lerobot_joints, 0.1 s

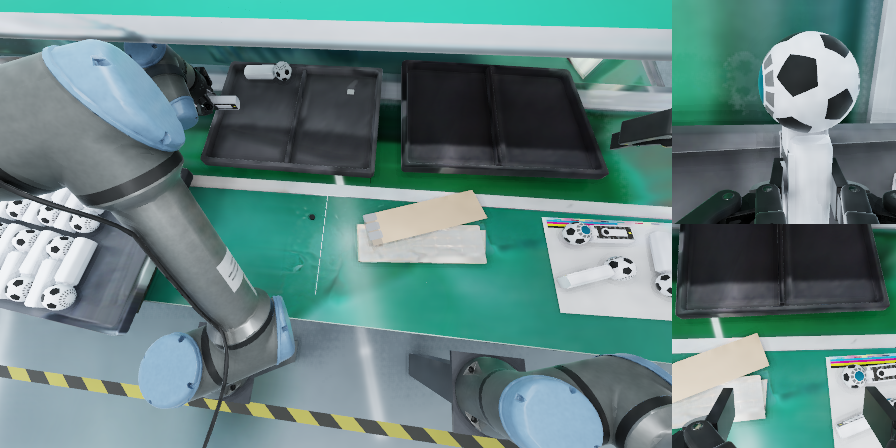R joints -73 -54 -113 -78 82 15, 367 -372 415, 44 -2 -90, -1 -100 2, 87. L joints -62 -123 -98 -26 81 -70, 719 492 78, 41 5 -91, 91 8 42, 30. Camera 82 5 760, 36 9 -93, 11 -99 -5
{"right_j1.pos": -73.3, "right_j2.pos": -54.2, "right_j3.pos": -113.1, "right_j4.pos": -77.6, "right_j5.pos": 81.8, "right_j6.pos": 14.8, "right_grip.pos": 99, "left_j1.pos": -61.8, "left_j2.pos": -122.6, "left_j3.pos": -98.0, "left_j4.pos": -26.5, "left_j5.pos": 81.4, "left_j6.pos": -69.8, "left_grip.pos": 34}

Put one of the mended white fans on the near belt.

{"right_j1.pos": -73.3, "right_j2.pos": -54.2, "right_j3.pos": -113.1, "right_j4.pos": -77.6, "right_j5.pos": 81.8, "right_j6.pos": 14.8, "right_grip.pos": 99, "left_j1.pos": -51.1, "left_j2.pos": -122.2, "left_j3.pos": -96.6, "left_j4.pos": -33.1, "left_j5.pos": 77.5, "left_j6.pos": -55.9, "left_grip.pos": 0}
